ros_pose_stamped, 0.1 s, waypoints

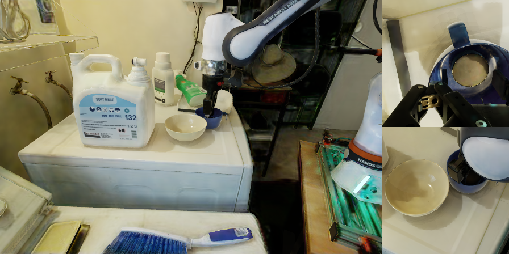R 536 78 31, -1 1 -100, -15 99 1, 60. Camera 327 712 354, 36 -80 -49, -90 -43 4
pose: {position: {x: 0.5362, y: 0.0778, z: 0.0313}, orientation: {x: 0.076, y: -0.997, z: -0.003, w: 0.004}}
gripper: {position: 0.0604}

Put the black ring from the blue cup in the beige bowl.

pose: {position: {x: 0.5334, y: 0.0786, z: 0.0229}, orientation: {x: 0.076, y: -0.997, z: -0.003, w: 0.001}}
gripper: {position: 0.0610}
